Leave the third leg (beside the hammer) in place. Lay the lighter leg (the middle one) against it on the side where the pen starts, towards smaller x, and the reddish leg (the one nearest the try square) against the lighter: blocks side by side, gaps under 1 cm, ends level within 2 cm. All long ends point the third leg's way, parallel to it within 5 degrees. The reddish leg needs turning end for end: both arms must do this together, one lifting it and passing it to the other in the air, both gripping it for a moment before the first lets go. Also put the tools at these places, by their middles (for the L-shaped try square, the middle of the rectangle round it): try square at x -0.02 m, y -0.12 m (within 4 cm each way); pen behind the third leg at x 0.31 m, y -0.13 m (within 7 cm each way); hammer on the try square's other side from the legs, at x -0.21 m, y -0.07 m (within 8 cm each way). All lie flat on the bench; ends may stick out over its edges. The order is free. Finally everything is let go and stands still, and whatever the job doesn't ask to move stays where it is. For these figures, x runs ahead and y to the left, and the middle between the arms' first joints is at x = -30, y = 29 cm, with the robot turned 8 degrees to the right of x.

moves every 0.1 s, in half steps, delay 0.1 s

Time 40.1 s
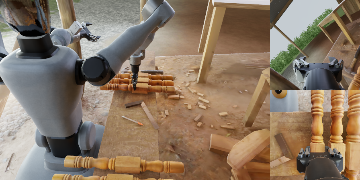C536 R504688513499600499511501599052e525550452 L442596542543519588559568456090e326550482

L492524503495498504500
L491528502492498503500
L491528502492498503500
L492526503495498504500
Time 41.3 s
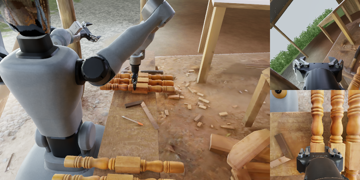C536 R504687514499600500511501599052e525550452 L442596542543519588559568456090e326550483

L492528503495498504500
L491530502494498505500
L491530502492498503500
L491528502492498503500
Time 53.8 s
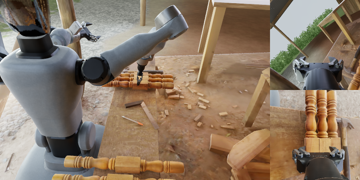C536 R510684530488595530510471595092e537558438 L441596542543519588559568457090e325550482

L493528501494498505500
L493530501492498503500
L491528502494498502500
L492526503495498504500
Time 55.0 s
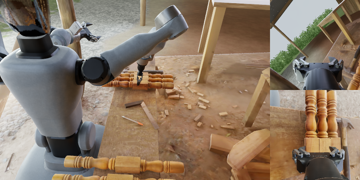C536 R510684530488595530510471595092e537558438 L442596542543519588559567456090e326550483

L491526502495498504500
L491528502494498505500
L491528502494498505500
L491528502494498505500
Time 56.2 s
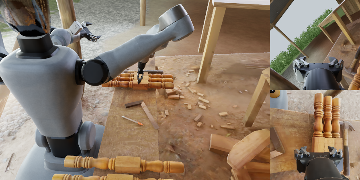C536 R510673516488596526503474597078e539554423 L442596542543519588559568457090e326550482

R494502448490490500488e508508468 L491528502492498503500
R497508428486484498489 L491526502494498505500
R495508430486486498493 L491526502495498504500
R495508427486486498491 L491526502494498502500
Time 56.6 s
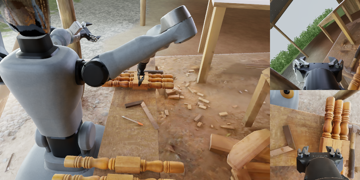C536 R510673506487597519495481598067e539553416 L441596542543519588559568457090e326550482

R495508420485480497492 L493528501492498503500
R497508426486482496494 L493530501494498505500
R498506433486484496495 L494526502495500504500
R496506437486486496500 L492526503495498504500
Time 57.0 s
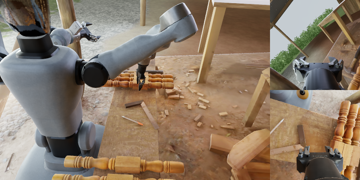C536 R509673494488599509482489598058e538550413 L442595542543518588559568457090e326550483

R496506447488488494500 L490530503492498503500
R494506454491490495500e500498490 L491530502492498503500
R494504464493492498500e501502489 L490528503494498505500
R493504469494494499500 L491528502494498505500
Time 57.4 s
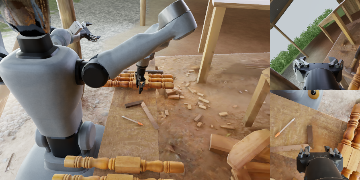C536 R508674487491600503475494597056e537548412 L442596542543519588559568457090e326550483

R498506471493494498500 L491528502494498505500
R496506473493494498500 L491526502494498502500
R496504473494494499500 L492526503494498502500
R496504473494496499500 L492526503494498505500
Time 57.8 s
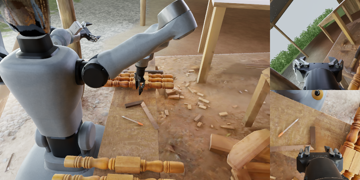C536 R508674484492600501471497596056e536547411 L442596542543519588560568457090e326550482

R498504476494496499500 L491526502494498505500
R498504476495496497500 L493526501495500504500
R498504478 L493526501494500502500
R498504484 L491530502492498503500
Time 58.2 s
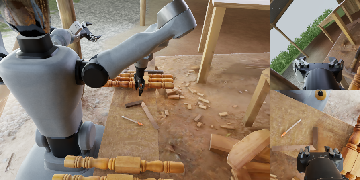C536 R508674482493600500469498595056e536546410 L442595542543518588559568457090e326550482

R498504488 L491530502492498503500
R498504488 L491528502494498505500
R498504488 L491526502494498505500
R498504488 L491526502495498504500
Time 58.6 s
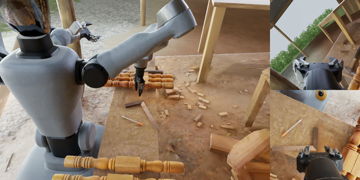C536 R508674482494600500469498595056e536546410 L441596542543519588559568456090e326550482

R498504488 L494526502495498504500
R498502491 L494528502492498503500
R501502494 L491530502492498503500
L491526502495498504500
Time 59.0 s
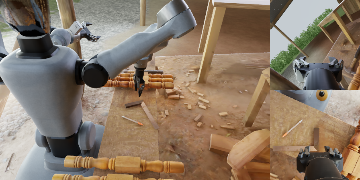C536 R507674481494600499469499595056e536546411 L442596542543519588559568456090e326550482

L491526502495498504500
L491528502492500503500
L491530502492500503500
L490528503495498504500
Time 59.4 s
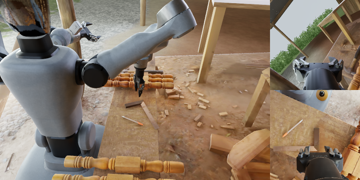C536 R508674481494600498469500595056e536546411 L442596542543519588559568456090e326550482

L491528502495498504500
L493530501492498503500
L493530501492498503500
L493528501494498505500
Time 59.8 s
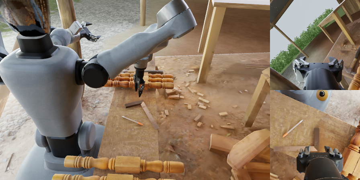C536 R508674481494600498469500595056e536546411 L441596542543519588559568457090e326550482

L493528501494498505500
L491526502495498504500
L492524503495498504500
L492528503492500503500
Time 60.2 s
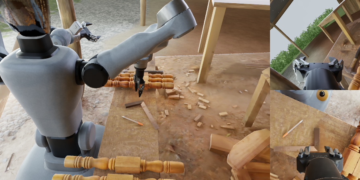C536 R508674481494600498469500595056e536546411 L442596542543519588559568457090e326550483

L491528502492498503500
L490526503495498504500
L494526502495498504500
L491528502492498503500
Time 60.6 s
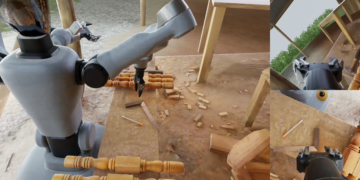C536 R508674481494600498469500595056e536546411 L442596542543519588559568457090e326550482

L491528502492498503500
L491526502495498504500
L491526502495498504500
L491528502492498503500
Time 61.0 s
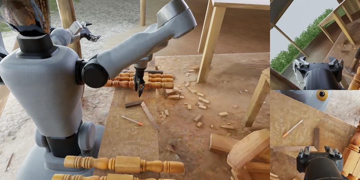C536 R508674481494600498469500595056e536546411 L442596542543519588559568457090e326550483

L491530502492498503500
L494528502495500504500
L494526502495500504500
L491530502492498503500
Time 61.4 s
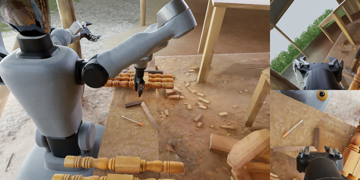C536 R508674481494600498469500595056e536546411 L442596542543518588559568457090e326550483

L490528503492498503500
L491526502492498503500
L491526502494498505500
L491526502495498504500
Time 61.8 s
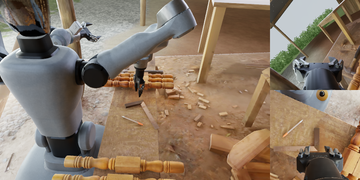C536 R508674481494600498469500595056e536546411 L442596542543519588559568456090e326550483

L491526502495498504500
L491528502494498505500
L491530502492498503500
L491528502492498503500
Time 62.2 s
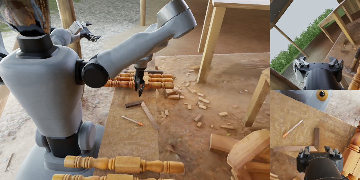C536 R508674481494600498469500595056e536546411 L441596542543519588559568457090e326550483

L494528502495498504500
L494526502495500504500
L491528502492500503500
L488528504492498503500
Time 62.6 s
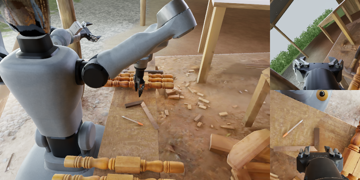C536 R508674481494600498469500595056e536546411 L442596542543519588559568456090e326550483

L491528502494498505500
L491528502494498505500
L491526502495498504500
R497526500500498503500 L491526502495498504500
R496550501 L491528502494498505500
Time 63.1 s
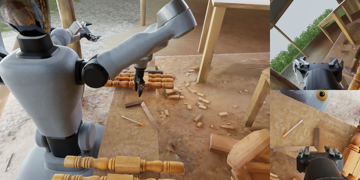C536 R508676481494600498468500595056e536547412 L442596542543519588559568457090e325550482

R493540501 L493530501492498503500
R493534501 L493528501492498503500
R495536504 L493526501495498504500
R493538501500500503500 L492526503495498504500
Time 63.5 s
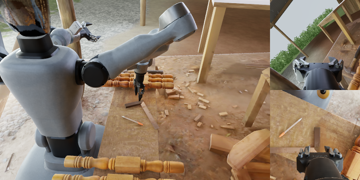C536 R507684481493600498468500595056e539551415 L442596542543519588559568457090e326550482

R494528502 L492528503494500505500
R495522504 L491530502492498503500
R495518504 L488528504494498502500
R495516504 L491526502495498504500
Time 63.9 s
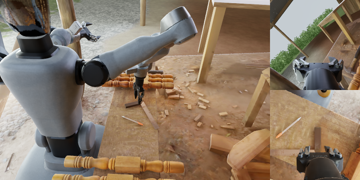C536 R507689480492600497468500595056e540555418 L442596542543519588559568457090e326550482

R497514502 L491530502494498505500
R497512502 L493530501494498505500
R495512504 L491528502492498503500
R497512505 L491528502492498503500
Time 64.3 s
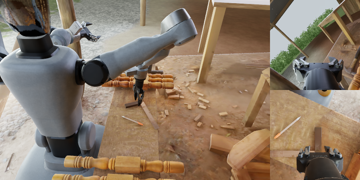C536 R507692480492600497468500595056e541557420 L442596542543519588559568457090e326550483

R497508502 L491526502494498505500
R498502504500500500460 L491526502494498505500
R498500504501500502460 L492526503495500504500
R498500504501500502460e505510493 L494526502495500504500
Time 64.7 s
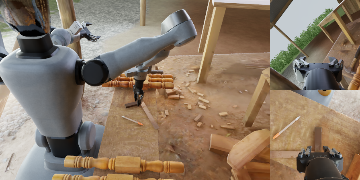C536 R506693480492600497467500595027e541558420 L442596542543519588559568457090e326550482

R497500502500500500474 L490530503492498503500
R497500502500500500474 L490530503492498503500
R497500502501500502474 L491528502492498503500
L491528502492498503500
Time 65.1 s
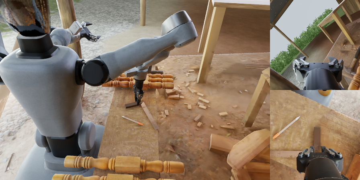C536 R506693480492600497467500594027e542558420 L442596542543519588559568456090e325550482

L491526502495498504500
L491526502495498504500
L491528502494498505500
L493530501492498503500
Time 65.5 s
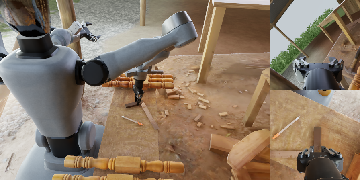C536 R506693481492600497467500595027e542558420 L441596542543519588559568457090e326550482

L493528501492498503500
L494526502495498504500
L492526503495498504500
L491528502492498503500
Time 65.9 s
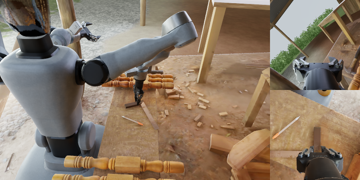C536 R506693481492600497467500595027e542559420 L442596542543519588559568457090e326550482

L490530503492498503500
L492526503495500504500
L492526503495500504500
L490530503492498503500
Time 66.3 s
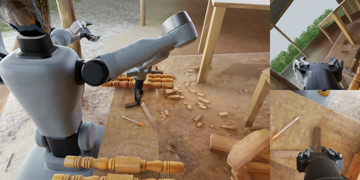C536 R506693481491600497467500595027e542559420 L442596542543519588559568457090e326550482

L490530503492498503500
L491528502492498503500
L491526502494498502500
L491526502495498504500
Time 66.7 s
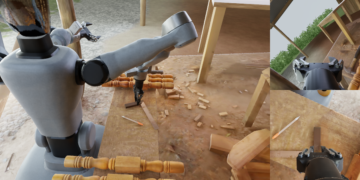C536 R506693481491600497467500595027e542559420 L442596542543519588559568456090e325550482

L491528502494498505500
L491528502494498505500
L493528501494498505500
L493528501495498504500
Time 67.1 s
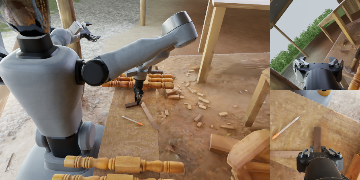C536 R506693481491600497467500595027e542559420 L442596542543519588559568456090e325550482

L491526502494498502500
L491528502492500503500
L493528501492500503500
L491526502495498504500
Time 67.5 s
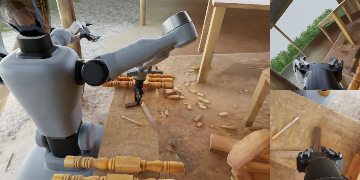C536 R506693481491600497467500595027e542559420 L442596542543519588559567456090e325550482

L491526502495498504500
L493528501494498505500
L493530501494498505500
L493528501494498505500
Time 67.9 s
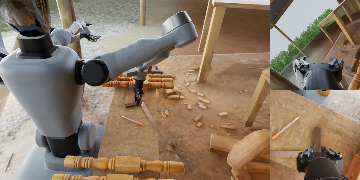C536 R506693481491600497467500595027e542558419 L442596542543519588559568457090e326550482

L491526502494498505500
R497472505 L491526502495498504500
R490446510 L492526503494498502500
R482442525500484497490 L494528502492500503500
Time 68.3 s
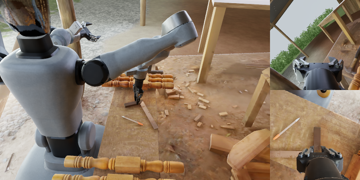C536 R505689481491600497468500595027e541557420 L441596542543519588559568457090e326550482

R473450534502470496490 L493528501492500503500
R470468539502464496490 L490524503495498504500
R472482538499464496490 L490524503495498504500
R473492537499464496490 L491526502495498504500
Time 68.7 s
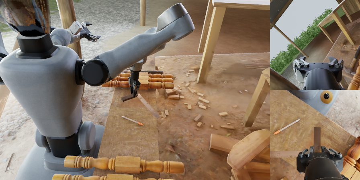C536 R498681489493600495447500585027e537552426 L442596542543519588559568456090e325550482

R473496540500464497490e482496558 L491528502494498505500
R472500545500466500490e482500561 L491528502494498505500
R473504550500466500490 L493528501494498505500
R474508554500464500490 L493528501494498502500
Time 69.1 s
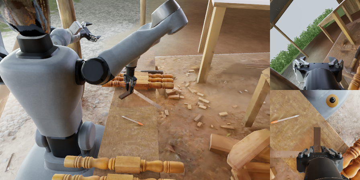C536 R491681498495600494427500568027e533551437 L442596542543519588559568456090e326550482

R474510554498466501490 L491526502494498502500
R485506535500480500490 L491528502494498505500
R492518525500488500490 L491528502494498505500
R492528519500488500490 L494526502495500504500
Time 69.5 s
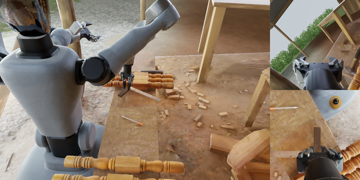C536 R487684505494600493416499555027e529551448 L441596542543519588559568457090e326550483

R494528518499488498490 L494526502495500504500
R493518511499492498490 L491528502492498503500
R496516508e501516514 L490528503492498503500
R498516504e505516509 L491526502492498503500
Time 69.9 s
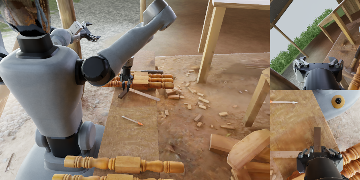C536 R485688508496600493413500550027e527554453 L442596542543519588559568456090e326550483

R500516503 L491526502495498504500
R500512503 L491526502495498504500
R501510504 L491528502494498505500
R500510503 L491530502492498503500
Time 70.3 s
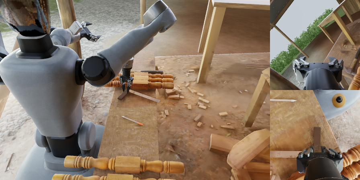C536 R485691508495600492414500550027e528556454 L442596542543519588559568457090e326550483

R500512503 L491528502494498505500
R500508503 L493528501494498505500
R500502503 L493528501495498504500
R499500506 L492526503494498502500
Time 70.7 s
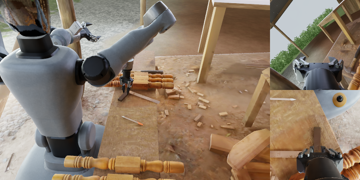C536 R485693508495600492414500550027e528557455 L442596542543519589559568457090e326550483

R499498506 L492528503492500503500
R499498506 L491528502492500503500
R500498503 L490524503495498504500
R500498503 L491526502495498504500
